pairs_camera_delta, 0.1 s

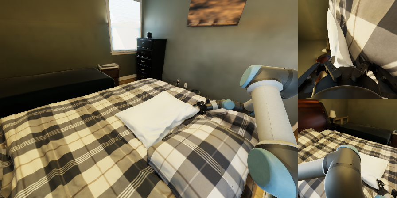R 437 104 1069, -92 25 31, 36 83 41, 85. Camera 644, 5 -86 -51

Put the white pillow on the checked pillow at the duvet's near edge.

position x=-6 y=+1 z=+1 rotation rx=-0.1 ry=-0.1 rz=+0.2
